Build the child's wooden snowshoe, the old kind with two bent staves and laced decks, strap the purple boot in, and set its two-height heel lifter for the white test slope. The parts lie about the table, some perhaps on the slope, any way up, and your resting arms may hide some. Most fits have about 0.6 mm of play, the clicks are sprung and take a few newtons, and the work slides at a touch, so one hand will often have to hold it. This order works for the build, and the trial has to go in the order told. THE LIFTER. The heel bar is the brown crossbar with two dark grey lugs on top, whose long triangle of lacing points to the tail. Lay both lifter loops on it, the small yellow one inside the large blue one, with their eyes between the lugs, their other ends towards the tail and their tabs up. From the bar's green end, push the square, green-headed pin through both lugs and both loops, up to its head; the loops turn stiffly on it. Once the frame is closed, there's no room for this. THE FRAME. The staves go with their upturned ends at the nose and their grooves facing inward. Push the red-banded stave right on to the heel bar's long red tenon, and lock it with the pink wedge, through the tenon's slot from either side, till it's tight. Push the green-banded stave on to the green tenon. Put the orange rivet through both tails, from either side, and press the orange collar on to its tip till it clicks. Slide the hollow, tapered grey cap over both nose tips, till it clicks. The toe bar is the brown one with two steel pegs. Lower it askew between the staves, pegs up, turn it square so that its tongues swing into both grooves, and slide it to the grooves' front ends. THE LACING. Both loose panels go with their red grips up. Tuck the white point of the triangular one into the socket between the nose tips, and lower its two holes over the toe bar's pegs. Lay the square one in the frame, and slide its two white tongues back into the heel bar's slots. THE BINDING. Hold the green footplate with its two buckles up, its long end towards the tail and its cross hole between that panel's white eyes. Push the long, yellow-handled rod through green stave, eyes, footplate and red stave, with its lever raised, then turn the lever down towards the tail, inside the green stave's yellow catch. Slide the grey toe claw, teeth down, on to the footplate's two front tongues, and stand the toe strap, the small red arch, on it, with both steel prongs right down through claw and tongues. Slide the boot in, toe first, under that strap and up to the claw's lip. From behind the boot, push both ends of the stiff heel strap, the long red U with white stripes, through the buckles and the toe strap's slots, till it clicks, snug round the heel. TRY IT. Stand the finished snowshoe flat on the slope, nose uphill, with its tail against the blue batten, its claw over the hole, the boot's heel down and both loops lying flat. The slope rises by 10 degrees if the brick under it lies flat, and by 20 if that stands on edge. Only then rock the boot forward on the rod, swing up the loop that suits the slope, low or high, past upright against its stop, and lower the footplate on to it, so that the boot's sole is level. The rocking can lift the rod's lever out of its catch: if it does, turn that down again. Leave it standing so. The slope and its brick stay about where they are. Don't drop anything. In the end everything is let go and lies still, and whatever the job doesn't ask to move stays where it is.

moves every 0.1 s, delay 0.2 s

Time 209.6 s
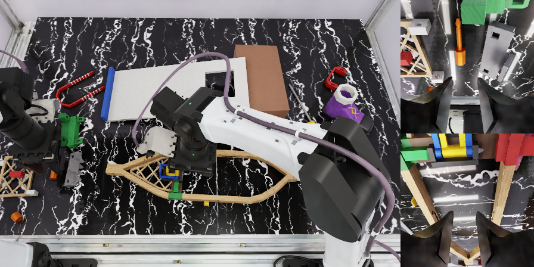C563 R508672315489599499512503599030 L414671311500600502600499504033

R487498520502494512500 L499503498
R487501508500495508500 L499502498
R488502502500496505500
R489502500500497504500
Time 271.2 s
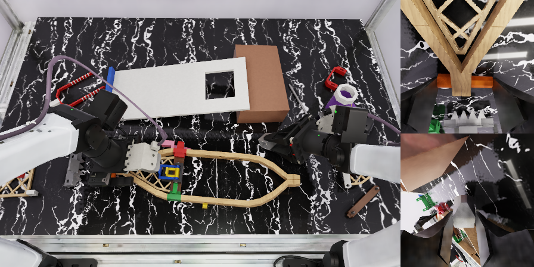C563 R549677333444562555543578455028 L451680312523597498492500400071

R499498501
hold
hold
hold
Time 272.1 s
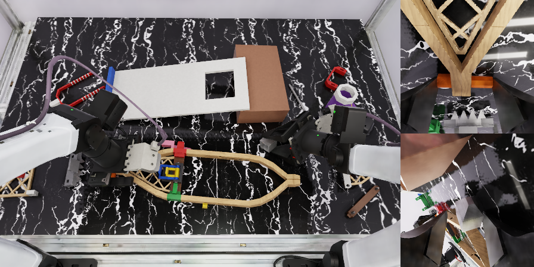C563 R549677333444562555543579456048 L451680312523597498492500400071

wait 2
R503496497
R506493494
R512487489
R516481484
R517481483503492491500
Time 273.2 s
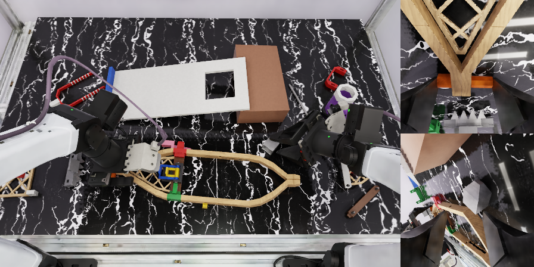C563 R553669329444564552556576467049 L451680312523597498492500400071

R501498496512462466500
R504501495511461467500
R506503496510460467500
R507505496509459468500
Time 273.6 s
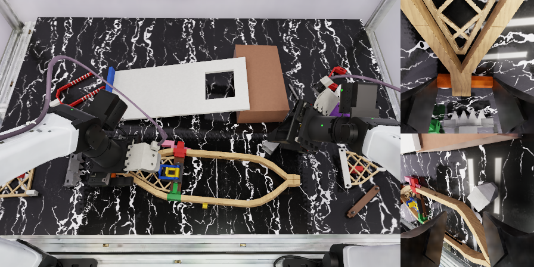C563 R550666329445572542581559505049 L451680312523597498492500400071

R507505496509458469500
R508504496509457470500
R508503497510457471500
R509503497509456471500
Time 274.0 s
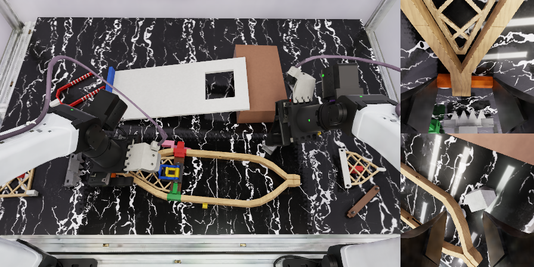C563 R549666329450581531584537540049 L451680312523597498492500400071

R509504498509456472500
R509504499508455472500
R509504500508455473500
R509504500507454474500
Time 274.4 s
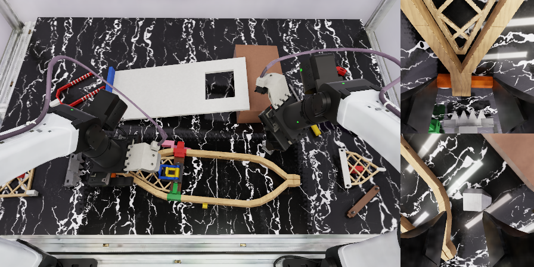C563 R548667328458589521563512576049 L451680312523597498492500400071

R509503501507453475500
R510503502506453476500
R509503502505452477500
R509503503503451477500
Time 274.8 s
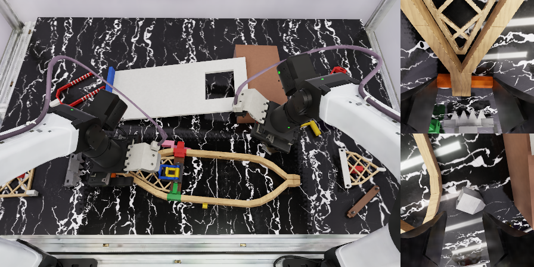C563 R548669328471595511517493598049 L451680312523597498492500400071

R508503503502450478500
R508503502501450479500
R508502502500451480500
R508501501498456481500
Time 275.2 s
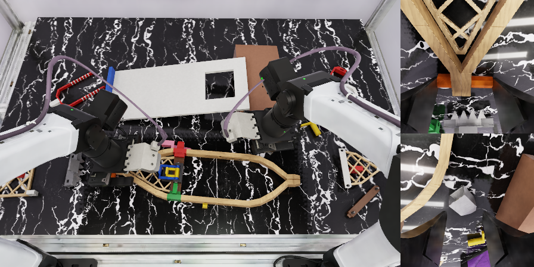C563 R547671329483598506469489594049 L451680312523597498492500400071

R508500501498462483500
R508499500498474487500
R509498499498485490500
R509498498498493493500
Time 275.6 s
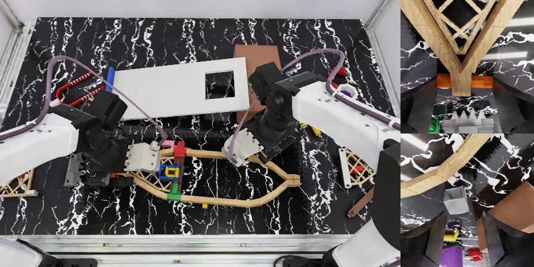C563 R547672330493600502434494575049 L451680312523597498492500400071

R509498498497497494500
R508498497497498494500
R508498497497499494500
R507499497498500495500
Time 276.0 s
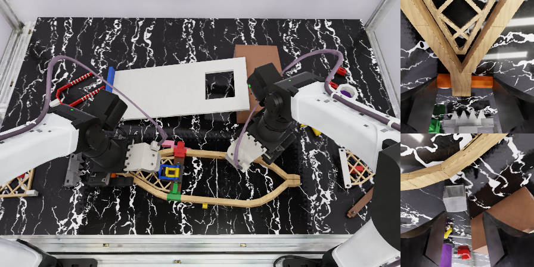C563 R548671330496600502429495571049 L451680312523597498492500400071

R505499497498500497500
R503500498
hold
hold
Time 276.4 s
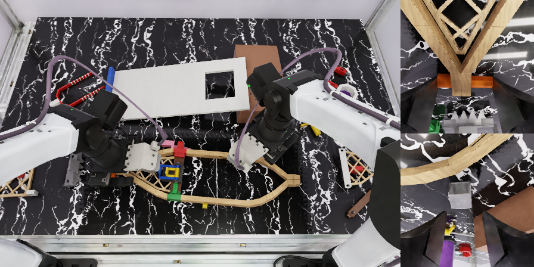C563 R550671329500600500429500570049 L451680312523597498492500400071

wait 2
R500508499500499499500
R500514498500498499500
R501517497500497499500
R501520496
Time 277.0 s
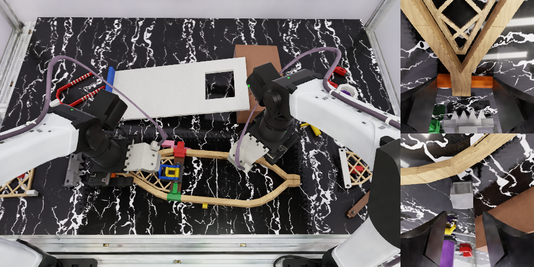C563 R550672330500600500429501570049 L451680312523597498492500400071

R502521494
R501520495
R501519496
R501516496
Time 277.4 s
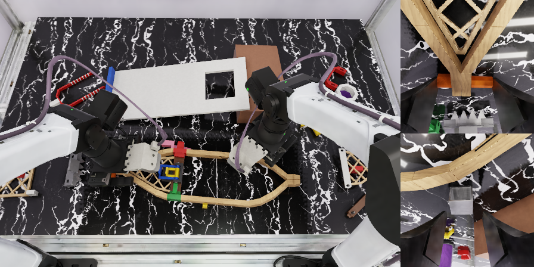C563 R550675330501600500427501569049 L451680312523597498492500400071

R501516495
R501516494
R502515494
R502513494
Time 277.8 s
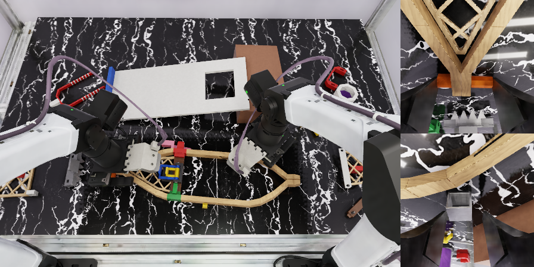C563 R549678330500600500427500569049 L451680312523597498492500400071

R502511494
R502509494
R502509493
R502509492
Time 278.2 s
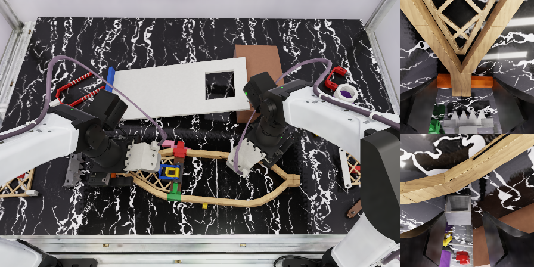C563 R549679331500600501427500569049 L451680312523597498492500400071

R502509492
R502508493
R501504497
hold
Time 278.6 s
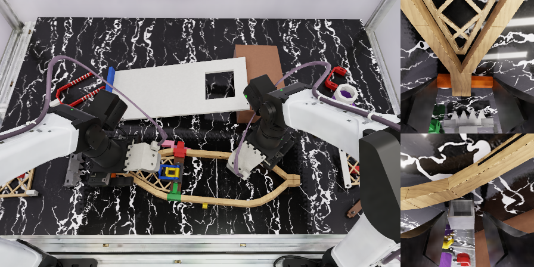C563 R550681329501600499427501568049 L451680312523597498492500400071

hold
hold
hold
hold
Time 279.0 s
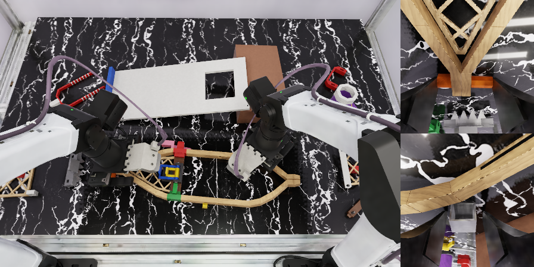C563 R550681329501600500427501568049 L451680312523597498492500400071

R501500499500500499471
R500500499500500499471
R500500499500500500479
R500500500500500500488
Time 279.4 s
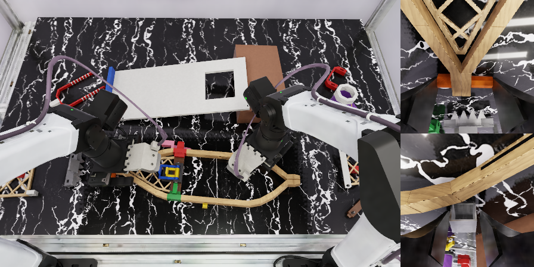C563 R550681329501600500427501568032 L451680312523597498492500400071

R500500500500500500488
R500500500500500500488
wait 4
R501489500
R501478500
R501458499
R501438499500501500490
R507432495503510499490
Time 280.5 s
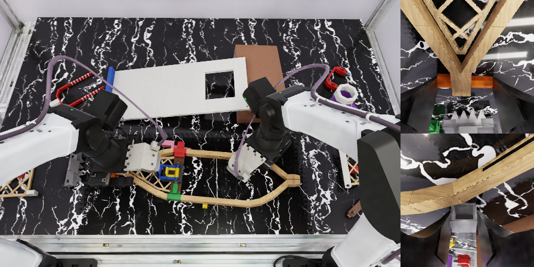C563 R550680327503600497427504568032 L451680312523597498492500400071

R514437486504519497490
R527459468502531493490
R535475459500540491490
R538485457502545489490
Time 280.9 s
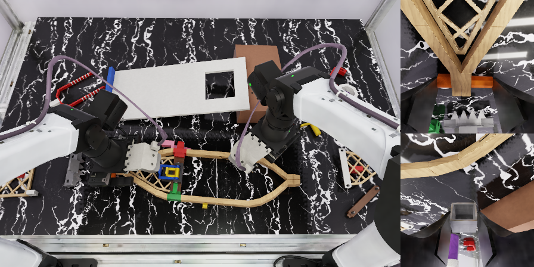C563 R552664325504600499435503576032 L451680312523597498492500400071

R540492453503548488490
R540494454505548488490
R539494457508548488490
R532504467508540490490
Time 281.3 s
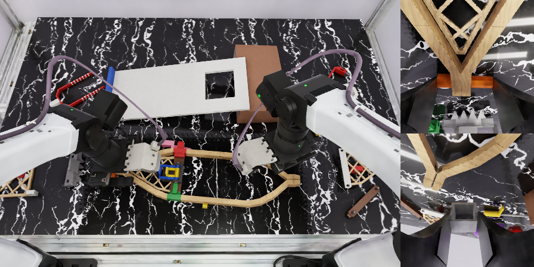C563 R562663312514599496470508595032 L451680312523597498492500400071

R526516475508533492490
R517524488506522495490
R510527498506514497490
R503515508507508499490
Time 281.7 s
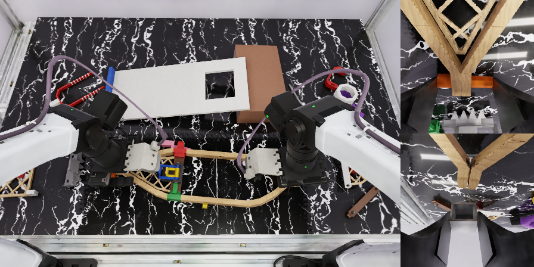C563 R570668301522597492501508600032 L451680312523597498492500400071

R502508510506506500490
R502501509505505500490
R503499506504504499490
R504498504503504499490
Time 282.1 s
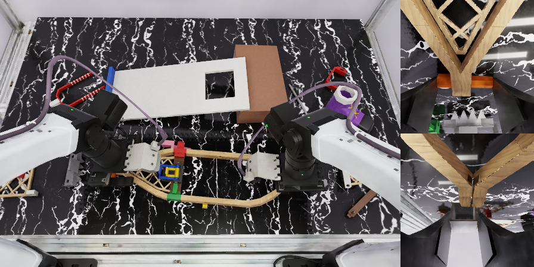C563 R570672301522597495506504600032 L451680312523597498492500400071

R504498503502503499490
R504498502502503499490
R502498502
R501498501
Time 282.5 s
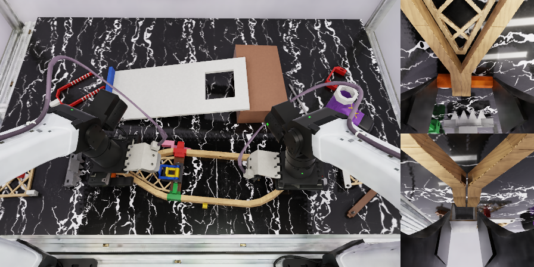C563 R571672302522597496508502600032 L451680312523597498492500400071

hold
hold
hold
hold
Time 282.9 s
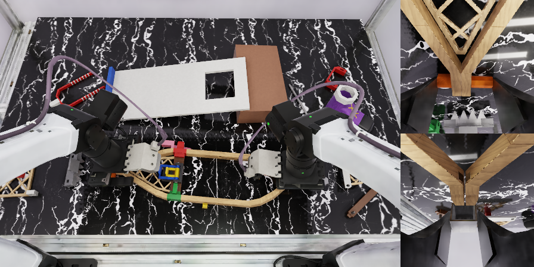C563 R571672302523597496510502600032 L451680312523597498492500400071

hold
R497501493
R495503485
R493504477500501501490
R492506473
R492504480
R490505485
R487505490
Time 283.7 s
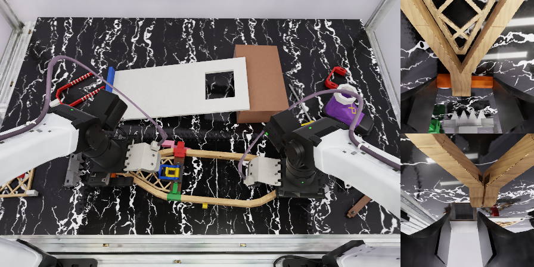C563 R570673296523597497510500599032 L451680312523597498492500400071

R484506492
R484507493
R486507494497500501490
R489506498497500501490
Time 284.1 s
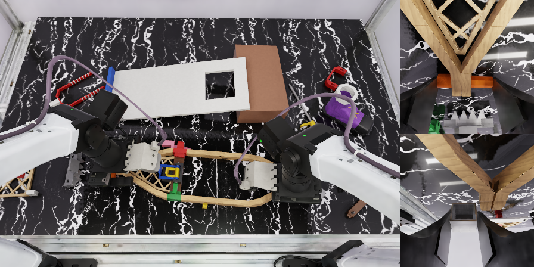C563 R568673295523597499511499599032 L451680312523597498492500400071

R491504501497500502490
R492503505
R492502507
R492501510
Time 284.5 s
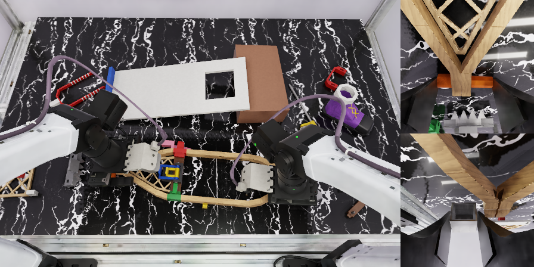C563 R567674294525597496511501599032 L451680312523597498492500400071

R492499513500499503490
R492499512501499503490
R491499510501498503490
R491499509501498503490
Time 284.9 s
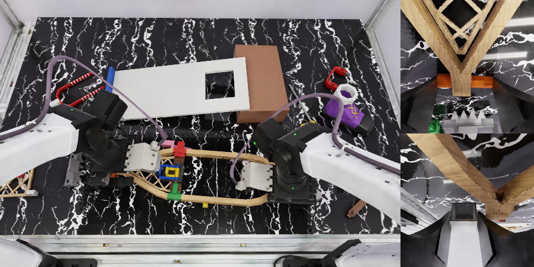C563 R567675295525597495513502599032 L451680312523597498492500400071

R491500509501498503490
R491499509501498503490
R491500509501498503490
R492500508501498503490
R494500505500498503490
